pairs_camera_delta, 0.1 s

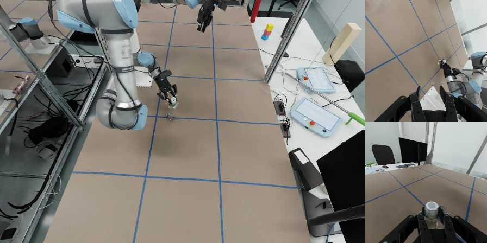R -60 -129 1180, 49 87 5, -78 46 -41, 42. L 115 -567 1159, -30 85 44, -53 23 -81, 55. Camera 1004, 0 -57 -82

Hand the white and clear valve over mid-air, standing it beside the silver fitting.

R: position x=+13 y=+8 z=+21 rotation rx=-10.9 ry=+11.6 rz=-6.1 grip=-40 | L: position x=+0 y=+0 z=+0
